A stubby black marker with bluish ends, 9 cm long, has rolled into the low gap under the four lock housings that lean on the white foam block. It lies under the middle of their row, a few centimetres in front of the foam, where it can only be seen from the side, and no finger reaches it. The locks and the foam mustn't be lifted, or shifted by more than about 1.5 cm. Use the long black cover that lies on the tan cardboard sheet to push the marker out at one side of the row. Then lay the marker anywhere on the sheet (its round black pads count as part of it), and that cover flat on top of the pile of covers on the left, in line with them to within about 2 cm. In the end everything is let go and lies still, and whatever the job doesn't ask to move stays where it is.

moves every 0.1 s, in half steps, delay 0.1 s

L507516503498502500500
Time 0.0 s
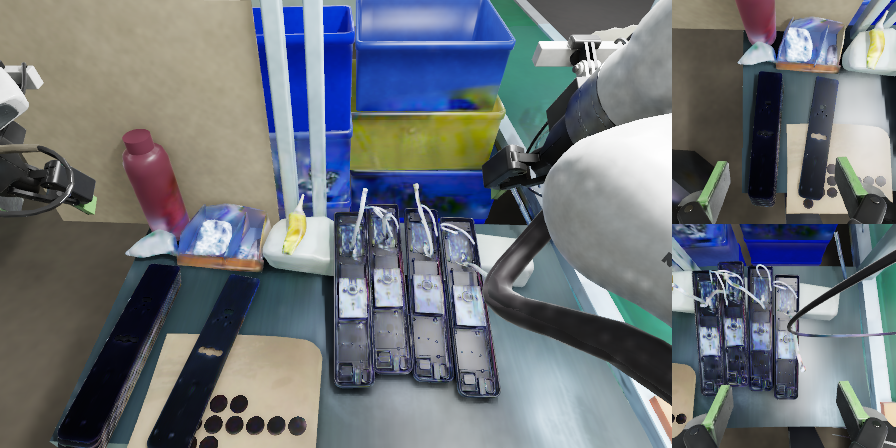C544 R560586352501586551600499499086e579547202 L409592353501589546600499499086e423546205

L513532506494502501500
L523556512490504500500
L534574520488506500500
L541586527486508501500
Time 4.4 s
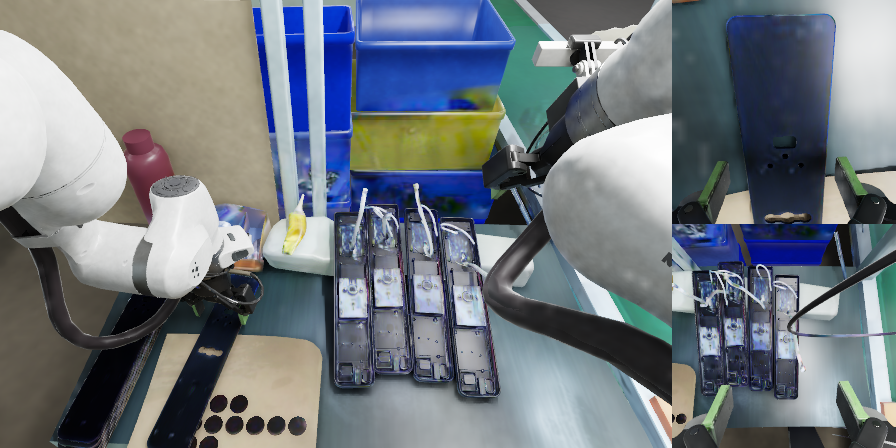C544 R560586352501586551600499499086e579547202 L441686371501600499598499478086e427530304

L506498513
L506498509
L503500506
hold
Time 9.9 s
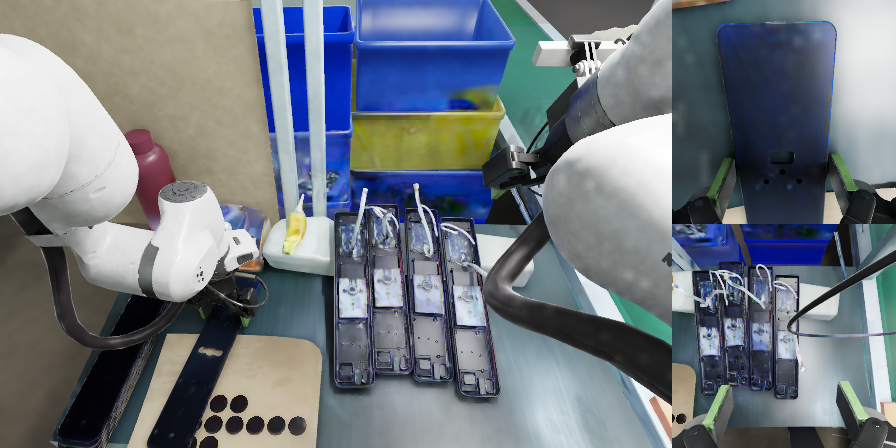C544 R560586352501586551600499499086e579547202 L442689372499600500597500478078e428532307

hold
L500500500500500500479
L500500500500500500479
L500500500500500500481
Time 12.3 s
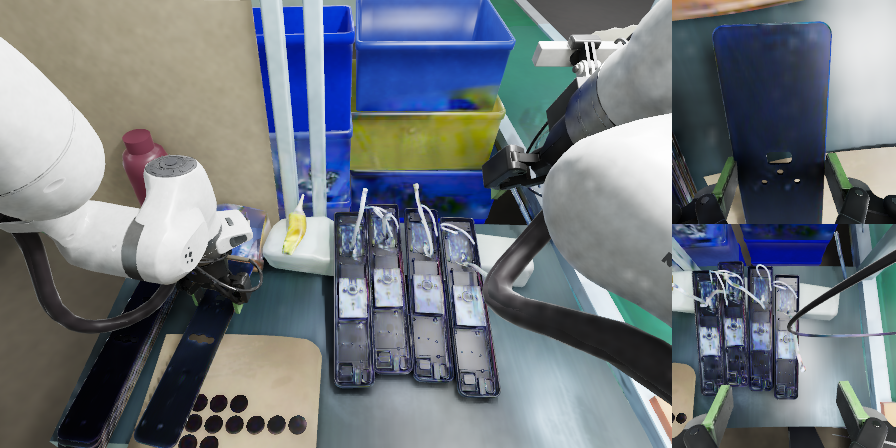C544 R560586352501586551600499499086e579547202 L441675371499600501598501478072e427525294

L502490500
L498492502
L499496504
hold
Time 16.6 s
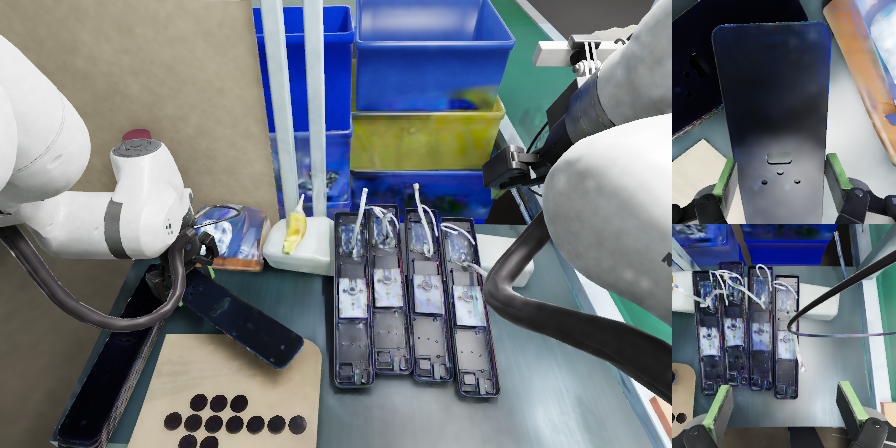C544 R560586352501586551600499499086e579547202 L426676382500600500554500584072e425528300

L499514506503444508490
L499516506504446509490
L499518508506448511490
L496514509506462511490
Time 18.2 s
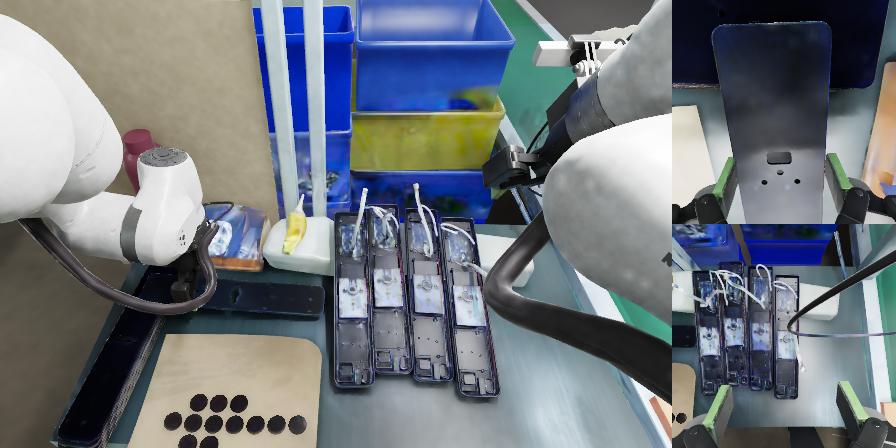C544 R560586352501586551600499499086e579547202 L426680383491600500506501600072e430530304

hold
L499500496
L499500496
L499500496
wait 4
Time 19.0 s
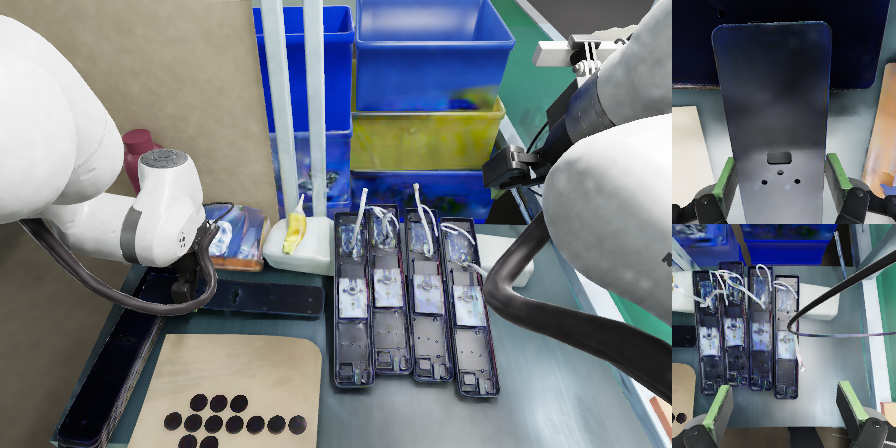C544 R560586352501586551600499499086e579547202 L426681383491600500506500600072e431530304

hold
L514500499
L526502499
L549504499500502500490
L565506500
L571512501499502496490
L571516501499502494490
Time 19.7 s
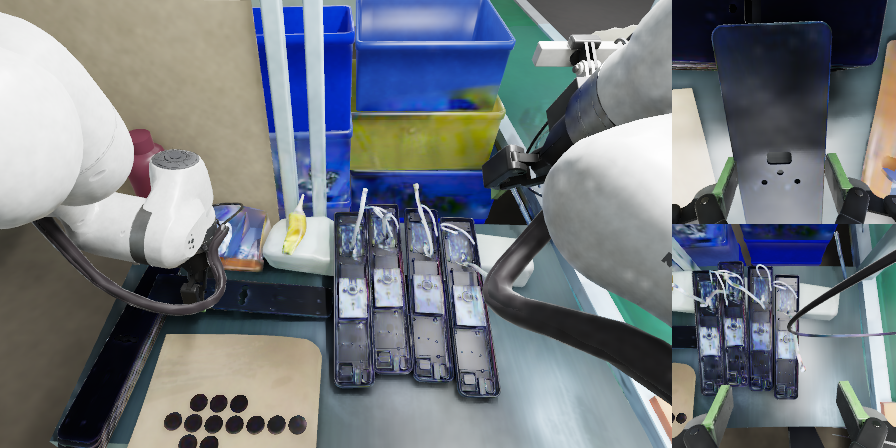C544 R560586352501586551600499499086e579547202 L432681382491600500507500600072e432530304

L562526503499502492490
L554534504498500488490
L546538506497498486490
L538536507497498486490
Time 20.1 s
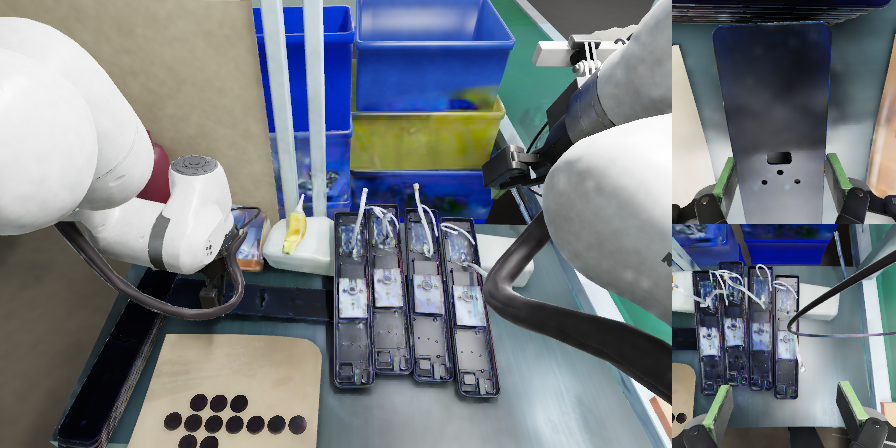C544 R560586352501586551600499499086e579547202 L442684381495600500507500600072e434532306

L524530510498500490490
L516524511499500492490
L514520512499500492490
L514516512499500492490
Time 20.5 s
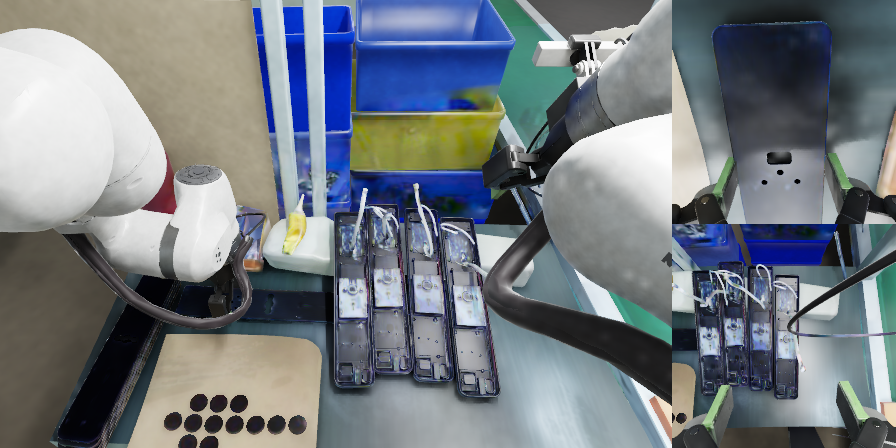C544 R560586352501586551600499499086e579547202 L444687380497600500506500600072e435533308

L512512512499502494514
L510510512499502494514
L510508512499502494514
L508508511499502494506
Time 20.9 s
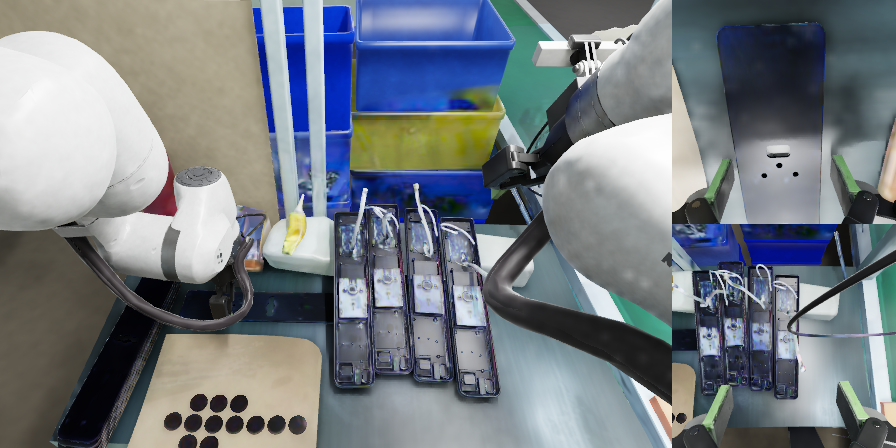C544 R560586352501586551600499499086e579547202 L444688380498600501506500600083e435534309

L508510509
L503510508
L503510504
L502508502
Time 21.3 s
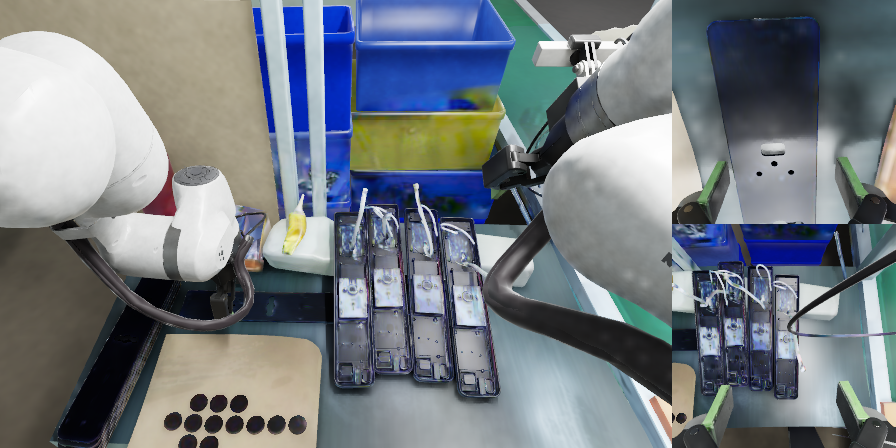C544 R560586352501586551600499499086e579547202 L445688381500600500507500600086e435534310

L502504502
hold
hold
L496490499
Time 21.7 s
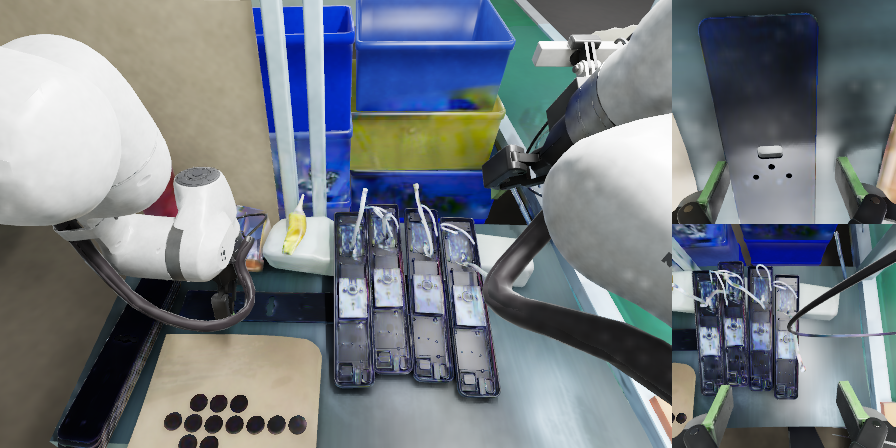C544 R560586352501586551600499499086e579547202 L445689382500600500507500600086e435535311

L493484497
L475480496
L459476497
L438478495498498500500
L430480492
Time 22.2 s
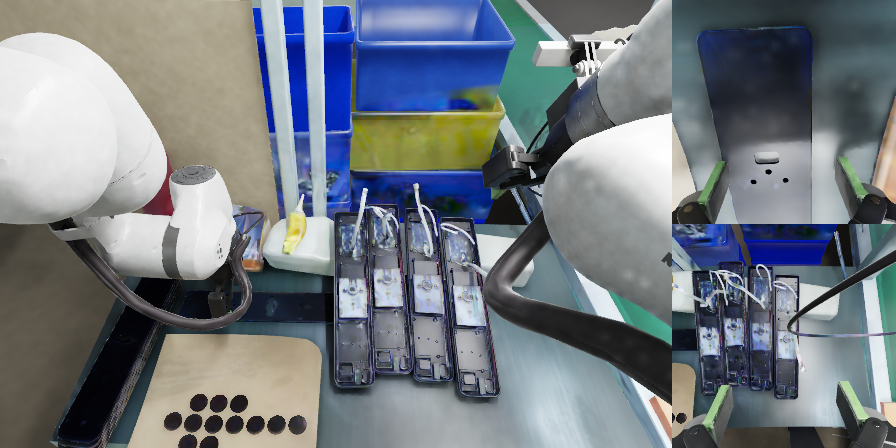C544 R560586352501586551600499499086e579547202 L442688383501600501507499600086e433535311

L443482486
L450486483
L462488479
L465490478498498500500
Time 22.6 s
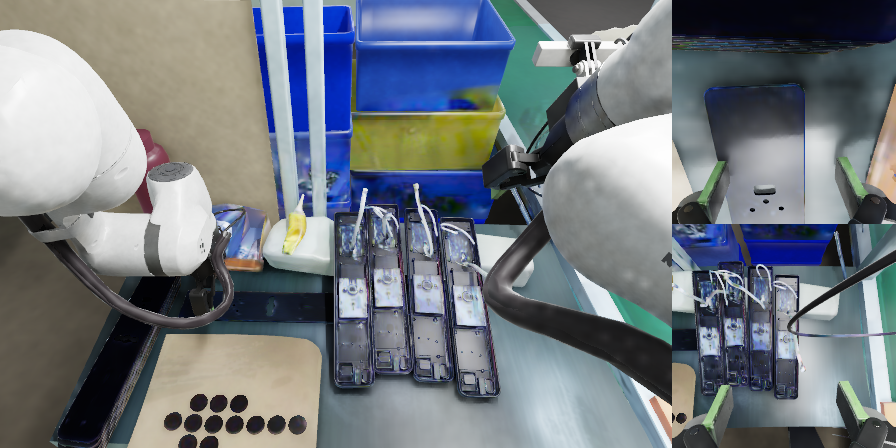C544 R560586352501586551600499499086e579547202 L434688384500600501506499600086e431534311

L467490477
L476490478
L478492480
L480494481
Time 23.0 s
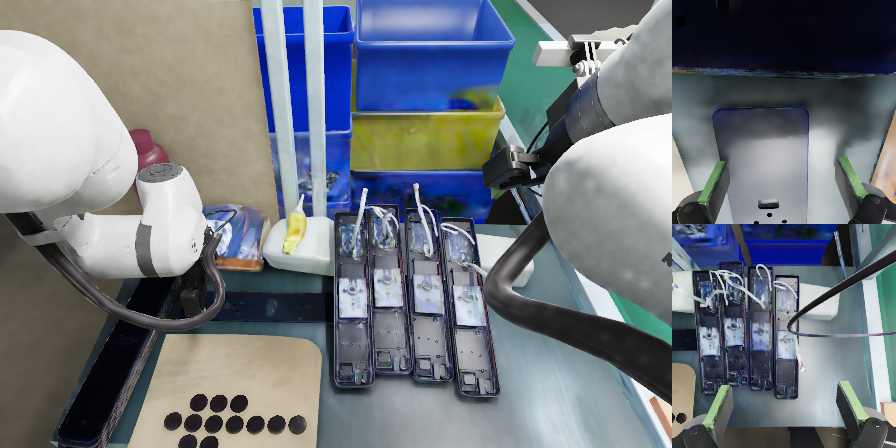C544 R560586352501586551600499499086e579547202 L430688384500600500505500600086e429534311

L479496484
L481496483
L485500484
L489504486
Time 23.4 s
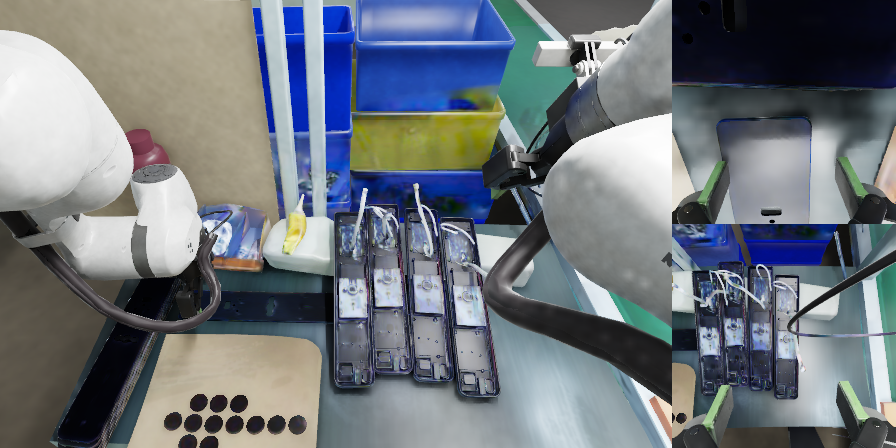C544 R560586352501586551600499499086e579547202 L428689383501600500505500600086e429534311

L494504487
L494502487
L494500487
L496500489
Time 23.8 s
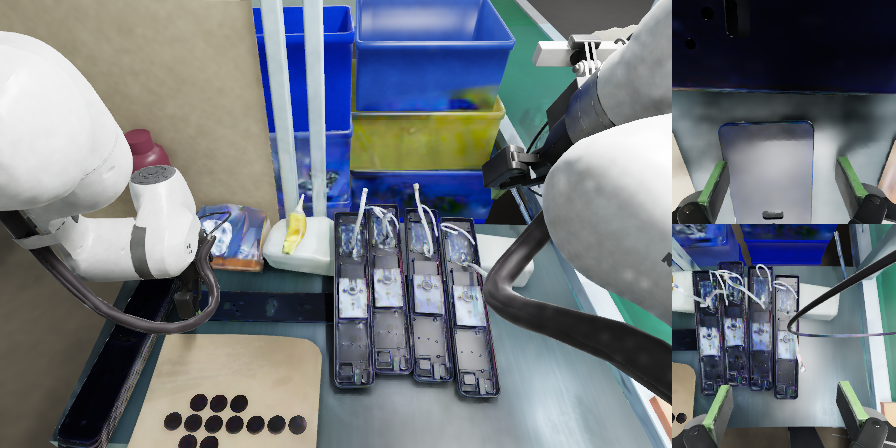C544 R560586352501586551600499499086e579547202 L428689383501600500505500600086e428535312

L496500489
L496500489
L496500489
L496500489
L496496489
L496492489
L491492485
L489490482
L489494482
L489496482
L489498482
L489500482
L489500482
L489500482
L489500482
L489500482
L489500482
L489500482
L489500482
L489500482
L489488482
L489476482
L489474482
L489474482
L491478481
L492484479
